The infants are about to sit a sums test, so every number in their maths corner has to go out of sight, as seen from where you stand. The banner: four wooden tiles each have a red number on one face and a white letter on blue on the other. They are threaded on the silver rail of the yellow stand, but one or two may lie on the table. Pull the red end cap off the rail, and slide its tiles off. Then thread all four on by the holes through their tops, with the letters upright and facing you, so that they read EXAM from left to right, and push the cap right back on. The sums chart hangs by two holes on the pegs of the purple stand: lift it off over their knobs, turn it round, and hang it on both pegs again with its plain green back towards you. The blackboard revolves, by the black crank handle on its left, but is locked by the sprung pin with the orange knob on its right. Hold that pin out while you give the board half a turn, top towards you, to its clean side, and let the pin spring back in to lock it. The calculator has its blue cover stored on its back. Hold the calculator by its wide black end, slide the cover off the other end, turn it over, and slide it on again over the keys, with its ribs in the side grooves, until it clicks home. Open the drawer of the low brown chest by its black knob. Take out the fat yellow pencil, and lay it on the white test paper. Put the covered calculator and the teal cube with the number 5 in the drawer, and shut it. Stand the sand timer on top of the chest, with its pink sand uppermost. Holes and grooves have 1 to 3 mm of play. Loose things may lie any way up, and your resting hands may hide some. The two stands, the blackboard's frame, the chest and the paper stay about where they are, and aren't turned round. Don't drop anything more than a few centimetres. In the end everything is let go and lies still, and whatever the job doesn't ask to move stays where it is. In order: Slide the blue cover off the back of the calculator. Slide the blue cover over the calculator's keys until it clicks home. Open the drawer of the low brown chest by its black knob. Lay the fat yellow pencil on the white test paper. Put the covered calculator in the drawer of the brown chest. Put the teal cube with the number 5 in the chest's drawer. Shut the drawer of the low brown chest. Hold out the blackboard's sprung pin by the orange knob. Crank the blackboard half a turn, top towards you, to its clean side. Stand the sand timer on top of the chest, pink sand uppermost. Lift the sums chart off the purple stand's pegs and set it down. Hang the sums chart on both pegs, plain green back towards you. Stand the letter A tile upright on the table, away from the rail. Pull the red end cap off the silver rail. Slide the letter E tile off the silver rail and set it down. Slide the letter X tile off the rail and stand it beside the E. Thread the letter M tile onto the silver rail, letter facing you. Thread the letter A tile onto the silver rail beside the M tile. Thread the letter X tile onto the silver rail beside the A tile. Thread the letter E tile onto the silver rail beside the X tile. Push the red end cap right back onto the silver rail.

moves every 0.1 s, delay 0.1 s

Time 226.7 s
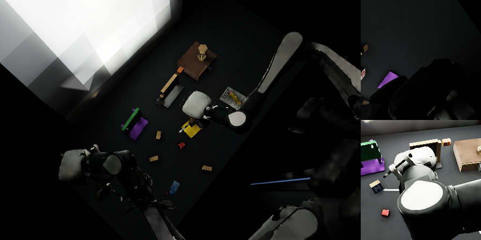C574 R512728316458582461432500574015 L425704270498598518400499490030

R481501480
R481501480
R481500480
R481500480
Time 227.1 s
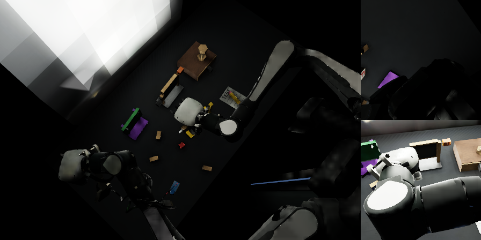C574 R504728309457582462433499574015 L425704270498598518400499490030

R481501480
R481501480
R482501480
R479498477498495500490
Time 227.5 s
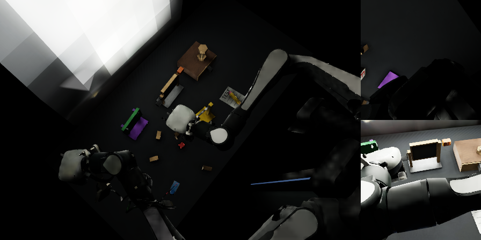C574 R497728302457582462433499574015 L425704270498598518400499490030

R475495475498491501490
R477489480497486502490
R482487486496482503490
R487487492495481503490
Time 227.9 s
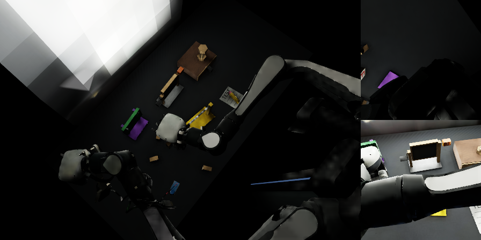C574 R489725293465580451420501559015 L425704270498598518400499490030

R490488497495481503490
R491488499496481504490
R492487498496481504490
R493487497495481504490
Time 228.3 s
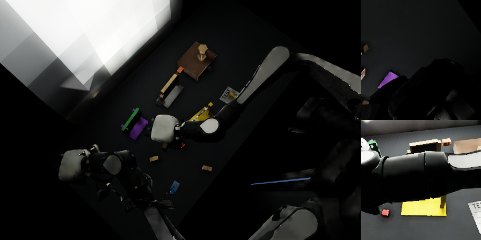C574 R486722291475576440408500539015 L425704270498598518400499490030

R493487497495481505490
R493487499495482507490
R494487499495482507490
R495488500495482508490
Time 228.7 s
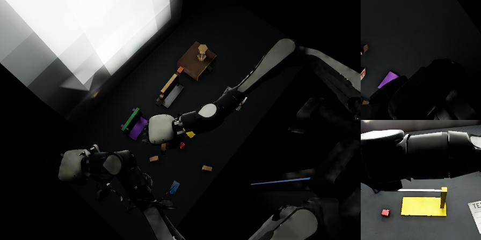C574 R484717289488571431401495513015 L425704270498598518400499490030

R495487499495483509490
R496489499495484510490
R496490498495484510490
R498491498495484511490
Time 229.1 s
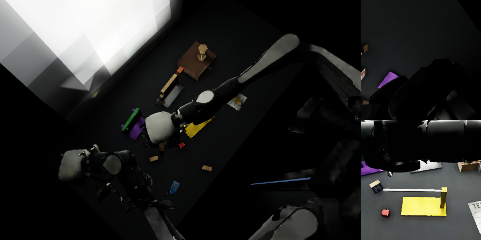C574 R482711287496565424402482489015 L425704270498598518400499490030

R498493499495485511490
R499493498494486513490
R500492497492486512490
R500493497492486513490
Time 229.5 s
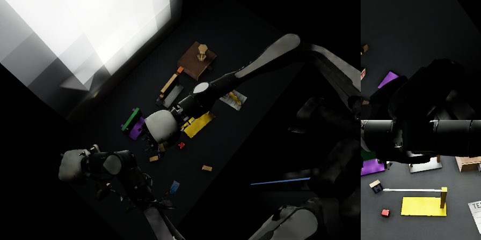C574 R482708285503560420411465470015 L425704270498598518400499490030

R499493497493487514490
R501493496493489514490
R502492494492489515490
R503492493492489516490
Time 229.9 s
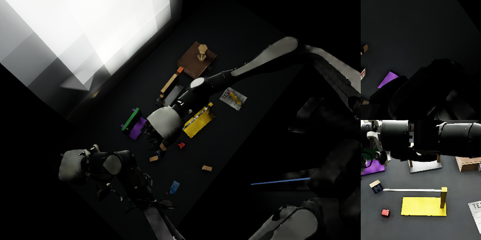C574 R482705284506553416426446461015 L425704270498598518400499490030

R503493493492490516490
R504494493492491516490
R504493492492491516490
R502496495495495510490
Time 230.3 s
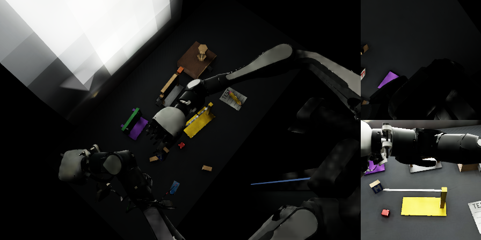C574 R484702282506546411446427458015 L425704270498598518400499490030

R500499498498498503490
hold
hold
hold
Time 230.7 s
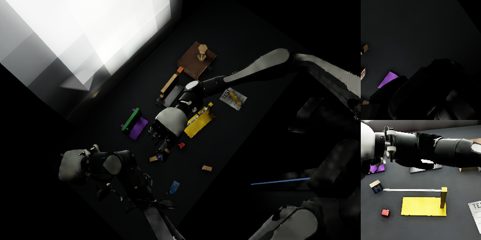C574 R484702281507543410451423459015 L425704270498598518400499490030

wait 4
R505509495506496498490
R511517490512491496490
R512521486515490495490
R511519485515490495490
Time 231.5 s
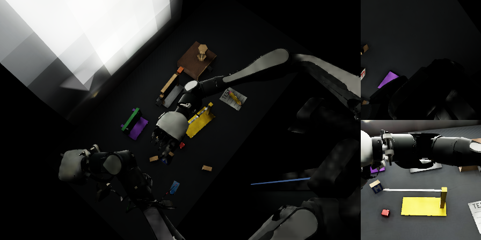C574 R488707278517552416452430447015 L425704270498598518400499490030

R511519486515491495490
R511519486515491496490
R512520485515491495490
R512520484516490495490
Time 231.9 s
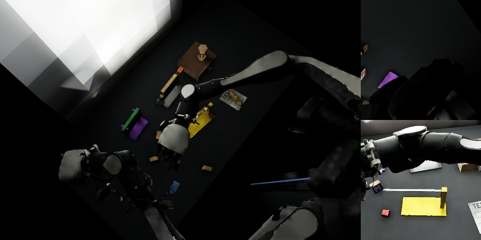C574 R494716273533567433456448427015 L425704270498598518400499490030

R512520483516491496490
R512519482515491496490
R514520482515491496490
R514521481516490496490
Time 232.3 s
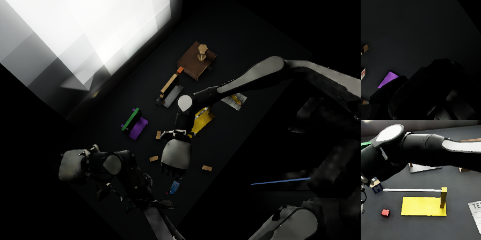C574 R499726268546577455463470412015 L425704270498598518400499490030

R514523481516490496490
R514523480516491497490
R509513485509494499490
R506513487505496499490
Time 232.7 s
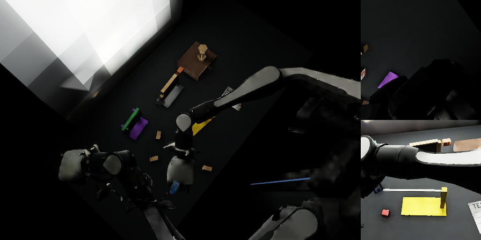C574 R506736261555581480475494403015 L425704270498598518400499490030

R506517491506497499490
R503514496505498499490
R503514497
R501514498
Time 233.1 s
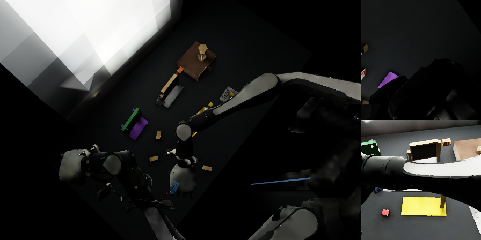C574 R507740260556582486477499403015 L425704270498598518400499490030

R500513499
R500508500
R500506499
R500507499
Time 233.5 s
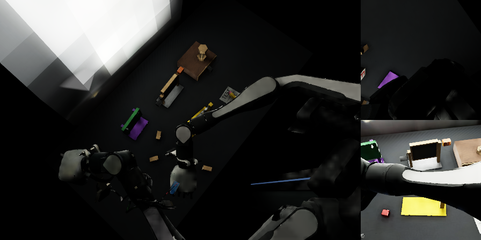C574 R507745260556582486477500403015 L425704270498598518400499490030

R500508499
R500508500
R501509500
R500507499
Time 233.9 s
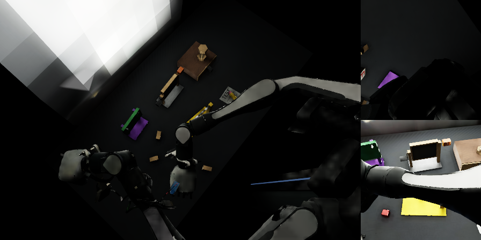C574 R507747260556582486477499403015 L425704270498598518400499490030

R501505499
R501504499
R502504500
R502504500
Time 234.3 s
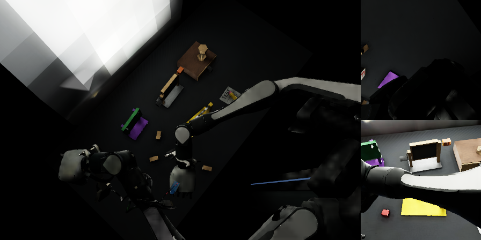C574 R506747259556582485477498403015 L425704270498598518400499490030

R502504500
R501504501
R501504500
R501503500
R501503500
R501503500
R501503500
R501502500
R501502500
R501502500
R501502500
R501502500
R501502500
R501502500
R501502500
R501502500501500500525
R501502500501500500525
R500502501501500500516
R499493499499500500511
R494488499499500501508
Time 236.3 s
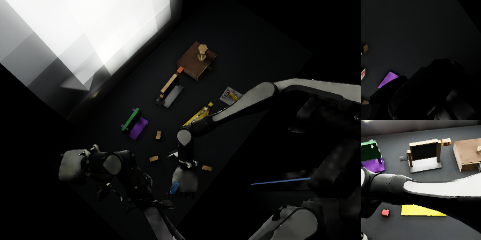C574 R509752260557581488477501403025 L425704270498598518400499490030

R495491499499500501506
R499497500500500500505
R500499501500500500505
hold
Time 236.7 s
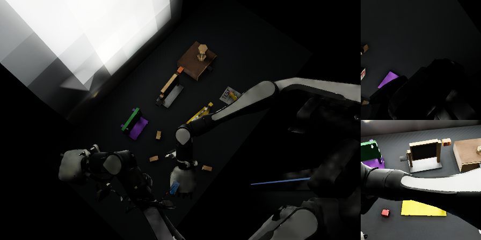C574 R507748259556582487477500403028 L425704270498598518400499490030

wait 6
R499486500 L500500500500501500500
R497472500 L500501500
R495466504500501501500 L511508508503502500500
R493466509499502502500 L522514515505503500500
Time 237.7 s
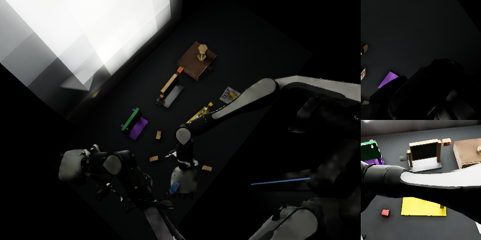C574 R507743259557581487477500403029 L425704271497598520400499490030

R496473511499503501500 L528517516503505499500
R501477521498507501500 L528518514502506500500
R505479528497510501500 L528518515503505500500
R507479534497511501500 L528518512502505500500
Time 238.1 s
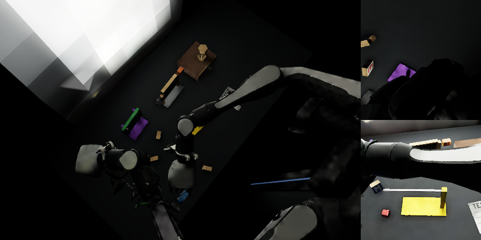C574 R506732263555582481471498404029 L435710278499596528400501494030

R509482535496512502500 L529519513503506500500
R510483534495514502500 L530520514503506500500
R511487533496513501500 L529519513503506500500
R511489532496513502500 L529519513503506500500
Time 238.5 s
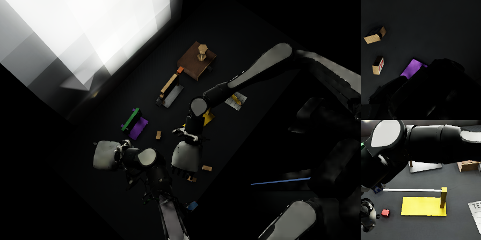C574 R510725275550581468456492411029 L445717284500593536400501499030

R512490531495514502500 L531520514504507500500
R512492529495513501500 L531521514504507500500
R512493530496513501500 L532521513504508500500
R513495530497514501500 L533522513504508499500
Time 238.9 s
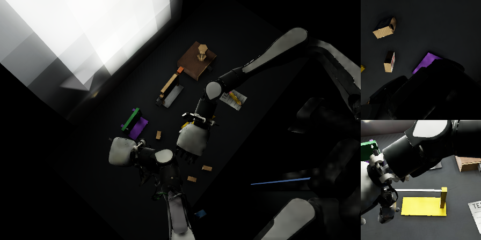C574 R513721286541579455441485420029 L456723291503589545400500506030

R513494528497514502500 L532521512504507499500
R514494528497514502500 L532521513505507499500
R515494528497514501500 L533522513506508499500
R514495528497514500500 L533522512506509499500
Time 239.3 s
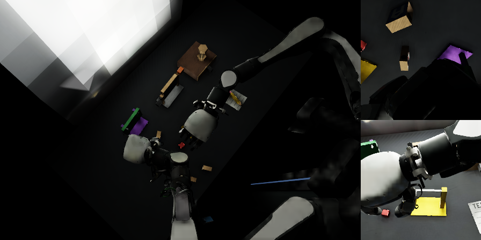C574 R518718295530578445429480433029 L467729297507584554401500513030

R515495531498516500500 L522516506502506500500
R517494535499518501500 L510509500498503500500
R513496526500513501500 L503503499
R515496526500514499500
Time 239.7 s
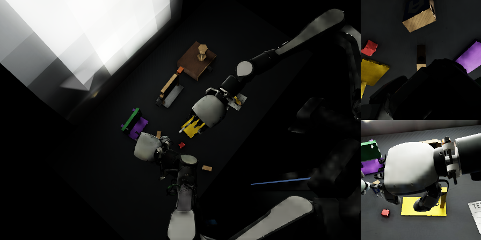C574 R523716306517576438417477449029 L475734299512582556402501520030

R516495529501517499500
R514496522501512499500
R514497525502514499500
R515496529503517499500
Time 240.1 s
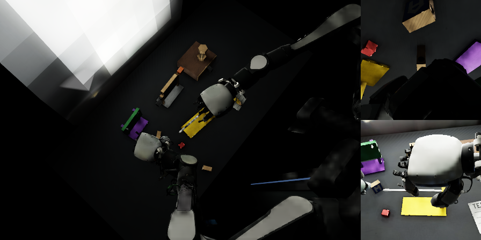C574 R528714315506577436409478465029 L475734299512582556402501520030

R513497521502512499500
R513498525502513499500
R515497529503517499500
R512498521503512500500
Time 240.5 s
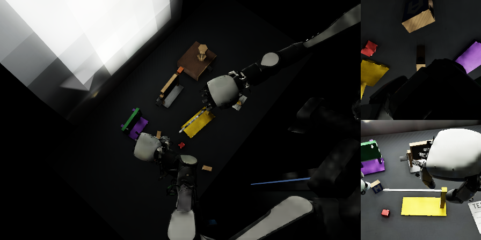C574 R533712325494579439403481485029 L475734299512582556402501520030

R512498525503513500500
R515499530504517499500
R512500522503512499500
R512499524503513498500
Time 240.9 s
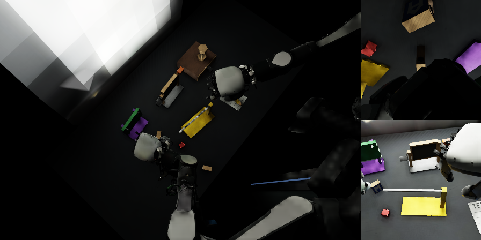C574 R537712334484581444402481500029 L475734299512582556402501520030

R515499529504516498500
R512499521502512499500
R512499525503512498500
R515498530503515496500
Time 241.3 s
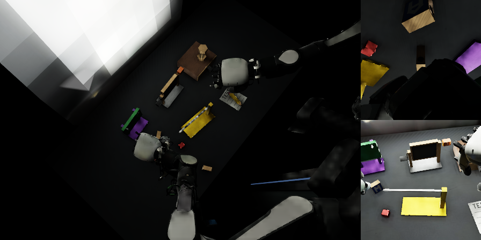C574 R542712344477585452403484517029 L475734299512582556402501520030

R512498522502513497500
R513497526503513498500
R516498530503514496500
R513498525502512497500
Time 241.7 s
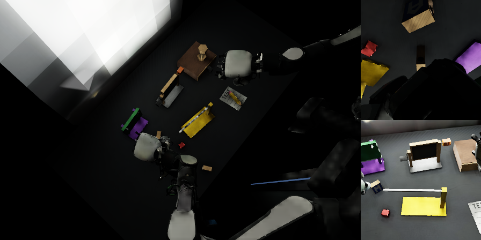C574 R547712352474587458406488532029 L475734299512582556402501520030

R513497527502513497500
R516498531502515496500
R514498528502513496500
R516498530502513496500
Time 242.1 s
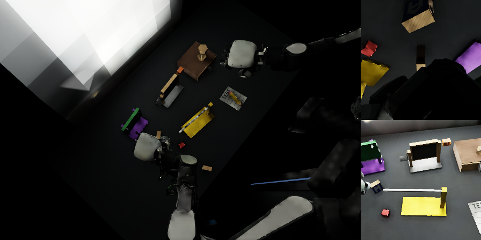C574 R553711362472590465412491547029 L475734299512582556402501520030

R517497531502515496500
R516498529502514496500
R516498530502514495500
R518498531502514495500
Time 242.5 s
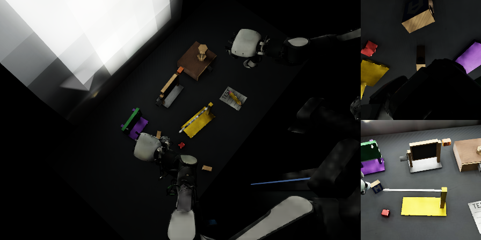C574 R560710374473592473423495563029 L475734299512582556402501520030

R516497529502513496500
R517498530502513496500
R519498532502514496500
R518498530501514496500
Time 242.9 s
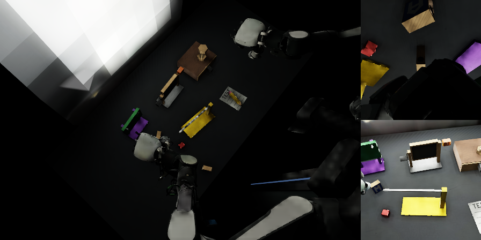C574 R566710385474595481434497575029 L475734299512582556402501520030

R519497530501514495500
R518497530502514496500
R517497528502513496500
R510499517501508497500
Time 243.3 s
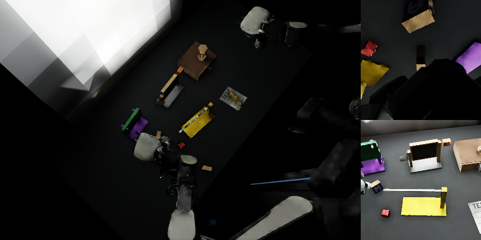C574 R574709396477597487449499586029 L475734299512582556402501520030

R508499514501506498500
R508499513501506498500
R508499513500506499500
R507499512500505499500
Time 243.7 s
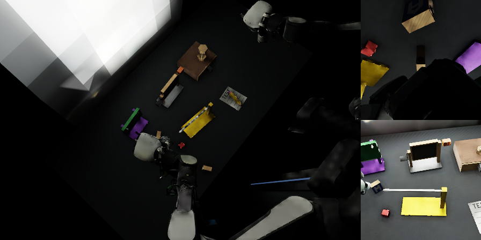C574 R576708401479597490455499589029 L475734299512582556402501520030

R506499510501504499500
R505499508501504499500
R505500507500504499500
R504500507500504499500
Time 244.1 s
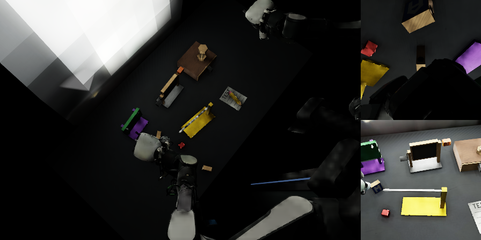C574 R579708404480598491460500592029 L475734299512582556402501520030

R504499508501503499500
R503499506
R501499503
hold
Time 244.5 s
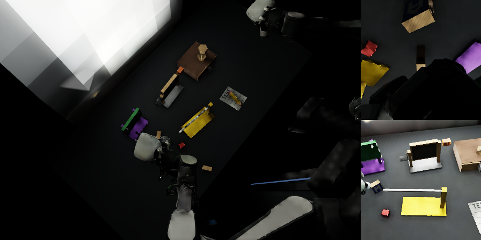C574 R580708406480598492462500593029 L475734299512582556402501520030

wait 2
L501506505
L503511510
L505512511
L507511509
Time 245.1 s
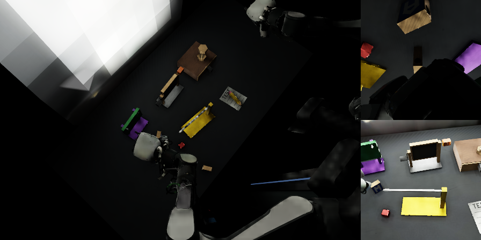C574 R580708406480598493462499593029 L474736300511582556402500519030

L505512507
L502514505
L501515504
L502514504
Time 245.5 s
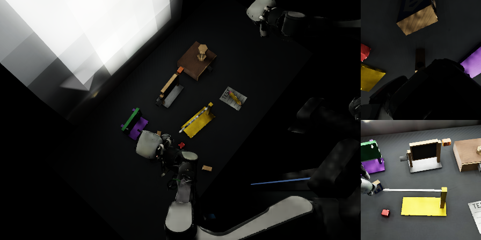C574 R580708406480598493462499593029 L475741303512582556402500520030

L502512503
L502510503
L502509503
L502509503
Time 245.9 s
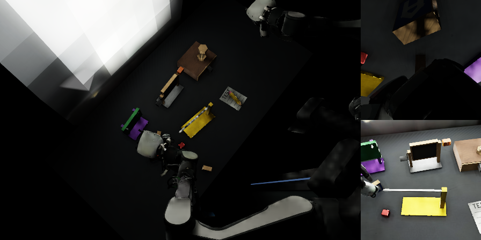C574 R580708406480598493462499593029 L476744304512582556402500520030

L502509503
L502508502
L501505501
L501502501
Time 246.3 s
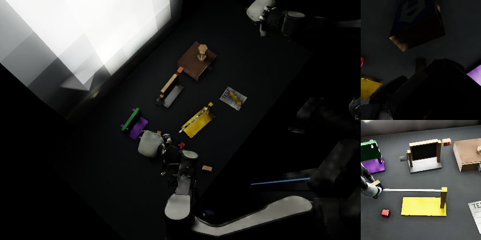C574 R580708406480598493462499593029 L476747304512582556402501520030

hold
hold
L501501501501500500467
L500500500501500500467
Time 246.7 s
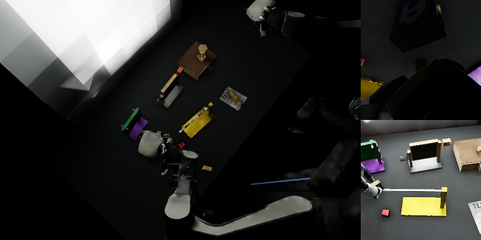C574 R580708406480598493462499593029 L476747305512582556402501520021

L500501500500500500482
L500500500500500500490
L500500500500500500490
L500500500500500500490
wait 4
L500485500
L500471500
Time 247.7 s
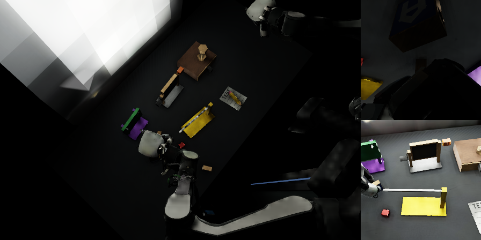C574 R580708406480598493462499593029 L476747304512582555402501520014

L499463499500499494490
L497462497499497488490
L495470497499497483490
L494476498500497481490
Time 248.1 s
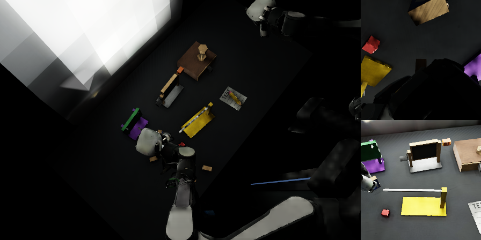C574 R580708406480598493462499593029 L477736303523583551403515519014

L495481498501497481490
L495483499502497480490
L495485497502497480490
L495486498503496480490
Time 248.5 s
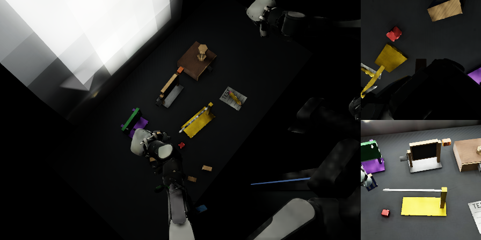C574 R580708406480598493462499593029 L478731301545575548411542518014

L495487498504497481490
L496488499505497481490
L496489498505497482490
L496489498505496483490
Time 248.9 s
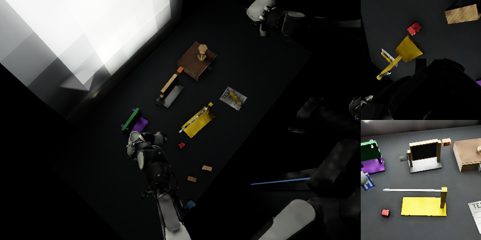C574 R580708406480598493462499593029 L478728299561563549423560519014

L496490498505497483490
L497491497504498484490
L497491497504497483490
L499491496504498483490
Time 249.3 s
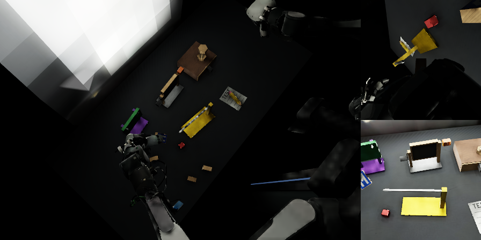C574 R580708406480598493462499593029 L477724298573545552437574523014

L499491496505498482490
L499492495506499482490
L499492494506499481490
L500492494506499481490
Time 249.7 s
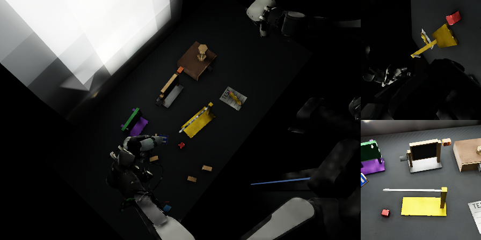C574 R580708406480598493462499593029 L478720295582519554460586531014

L501492494507499481490
L502492493508500482490
L501498495504500489490
L500502498500500496490
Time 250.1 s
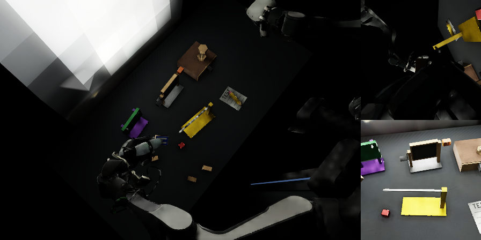C574 R580708406480598493462499593029 L478716293584497555477589539014

L501502499
hold
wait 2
L501503499500501507490
L501506498498503515490
